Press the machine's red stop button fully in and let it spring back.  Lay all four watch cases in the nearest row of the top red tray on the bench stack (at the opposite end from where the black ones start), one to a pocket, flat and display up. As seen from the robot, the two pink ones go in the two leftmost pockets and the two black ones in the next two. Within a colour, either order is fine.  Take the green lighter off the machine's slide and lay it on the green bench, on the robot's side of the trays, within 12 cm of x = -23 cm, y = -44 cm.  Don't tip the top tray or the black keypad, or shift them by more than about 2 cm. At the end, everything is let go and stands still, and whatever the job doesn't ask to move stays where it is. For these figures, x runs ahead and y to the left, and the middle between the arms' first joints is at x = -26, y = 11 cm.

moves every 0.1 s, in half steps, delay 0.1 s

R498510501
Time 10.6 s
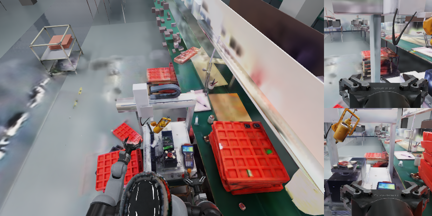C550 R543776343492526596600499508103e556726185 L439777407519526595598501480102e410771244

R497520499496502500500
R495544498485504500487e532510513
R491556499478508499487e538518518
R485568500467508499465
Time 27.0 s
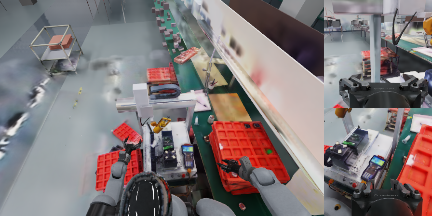C550 R578748345464575556584501554039e604642230 L439777407519526595598501480102e410771244

R417526579507458506500
R415532585503460503500
R410536589503462501500
R411540591500466500500
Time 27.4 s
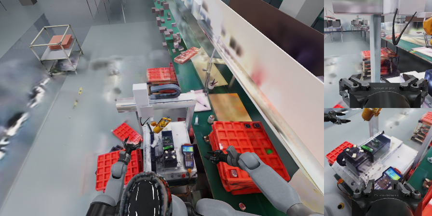C550 R560756360448573543564500577039e620670248 L439777407519526595598501480102e410771244

R409538592498466496500
R405532598499468498500
R394526602499466498500e444706672
R388524598498462496500e435604683
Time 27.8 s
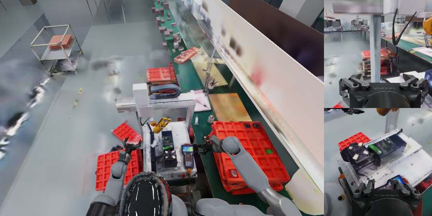C550 R542766375443578526542501591039e622714274 L439777407519526595598501480102e410771244

R401528578499458492507
R408534564501456491507
R411538547501454493506
R417540534500452496500e434484615
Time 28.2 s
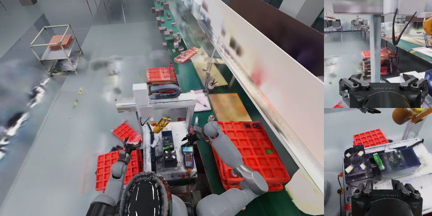C550 R519774387442581504504498600046e607724306 L439777407519526595598501480102e410771244

R426540521498458496500e444474594
R441542515499464494500
R452540505499474498500
R460538502500482500500
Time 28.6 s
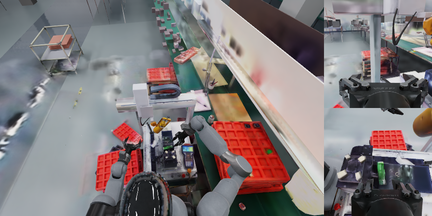C550 R508781388444582490481499598046e598722320 L439777407519526595598501480102e410771244

R477530503499490498500e487480525
R485520500e497470519
R502508506
R504502505
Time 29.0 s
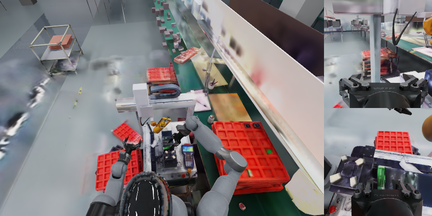C550 R504786388445583487476499597046e594721324 L439777407519526595598501480102e410771244

R502500506
R502500506
R502498506
R502498504
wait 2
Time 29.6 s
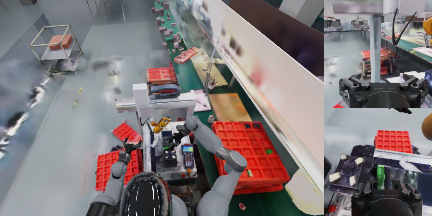C550 R504786388445583488477499597046e594720324 L439777407519526595598501480102e410771244

hold
R497502499
R491506495501498502500
R488508492
R488510492e503482507
R488510492500496500500e502476510
R498512494
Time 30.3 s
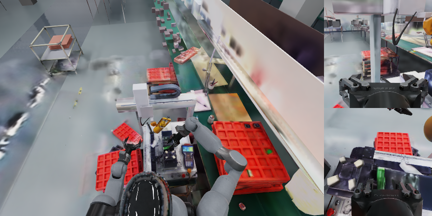C550 R502788387445582487475499597046e594719325 L439777407519526595598501480102e410771244

R498512496
R499514498
R499512498e502486504
R499514498e502484506
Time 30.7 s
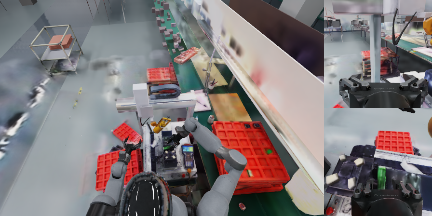C550 R501790387444582486475499597046e594718325 L439777407519526595598501480102e410771244

R504514500
R504510500
R502504499500500500465
R500502500500500500465
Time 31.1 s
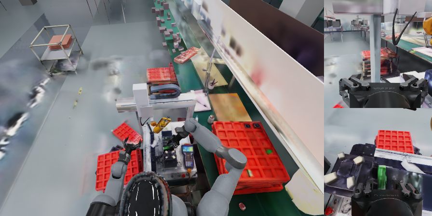C550 R502791387445582487474498597036e594716326 L439777407519526595598501480102e410771244

R499502498500500500475
R499502498500500500489
R499502498500500500489
R499502498500500500489
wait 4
R502496499
R502488499
R505470502
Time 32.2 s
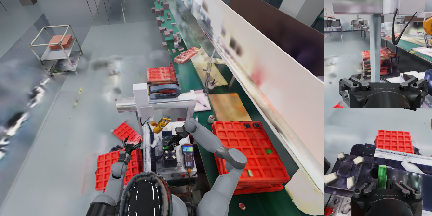C550 R502791386445582487475499597022e595716326 L439777407519526595598501480102e410771244

R509454505
R537452510501506502490e528462488
R564460512500512500490e541462474
R600478500501524497490
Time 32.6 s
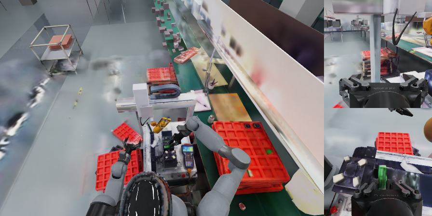C550 R509784387445582488479499598022e601712321 L439777407519526595598501480102e410771244

R608484482501530502490
R603496451501538502490
R586502431501542502490
R566506404501542502490
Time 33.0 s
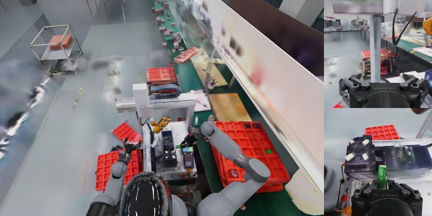C550 R530783380443582505507499600022e616707300 L439777407519526595598501480102e410771244

R555506396503542501490
R544508385501540502490
R541510382500540500490
R540514380500540500490
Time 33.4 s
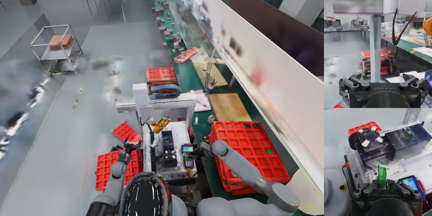C550 R542785361447581525539497592022e626697270 L439777407519526595598501480102e410771244

R536514376501538502490
R538518375500538500490
R539518374498536501490
R541520373498536501490
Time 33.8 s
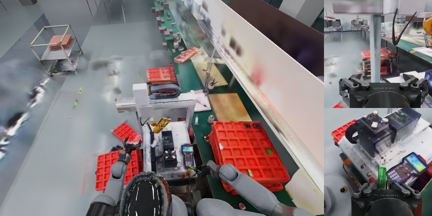C550 R551789338456580540564496577022e624678246 L439777407519526595598501480102e410771244

R547522377498536501490e459380450
R549520377497534503490e459386476
R557526373494534502490
R563526377496532500490
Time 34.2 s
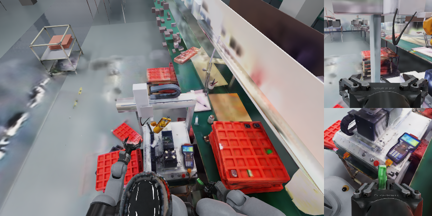C550 R562793314467580551581496558022e617658236 L439777407519526595598501480102e410771244

R565526378496532500490
R574526383496530500490
R581528385496528500490e497480523
R587528389496528500490e506494524
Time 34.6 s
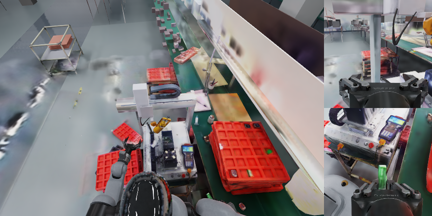C550 R576797292478580556592497540022e613650236 L439777407519526595598501480102e410771244

R587532384493526499490
R591530393495524498490
R589530399496522500490
R583532414496518500490
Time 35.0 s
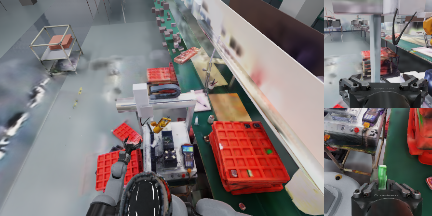C550 R593802271488581557597499523022e615652238 L439777407519526595598501480102e410771244

R573534427497514497490e506530473
R558534449499510498490e502530464
R549532466499508498490
R529526487
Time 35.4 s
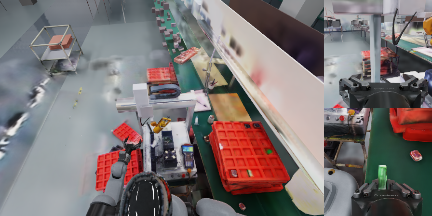C550 R605809258493583556599499514022e616657235 L439777407519526595598501480102e410771244

R513522499e496516471
R506512504e491506469
R508502508
R504500505
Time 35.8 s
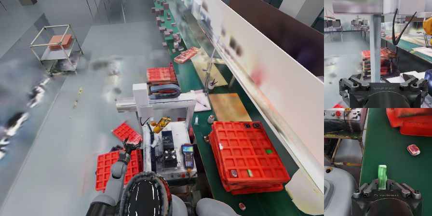C550 R606811258493583555599499514022e616660232 L439777407519526595598501480102e410771244

R503500503
R503500503
R504500505
R503500503
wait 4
R498504505500502500490
R497508508
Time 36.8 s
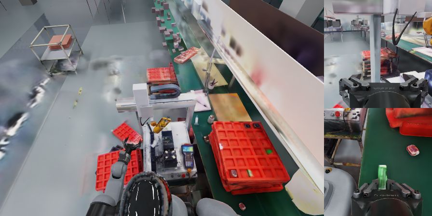C550 R607812258494583556599498514022e616660231 L439777407519526595598501480102e410771244

R493512509e488506466
R494508507e479502452
R499506509503502501490
R498510505
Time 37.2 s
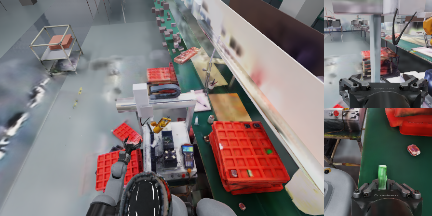C550 R606813260494583556599499513022e614661226 L439777407519526595598501480102e410771244

R497514503500502500490e486514462
R498514501e476512449
R502512504
R501512502
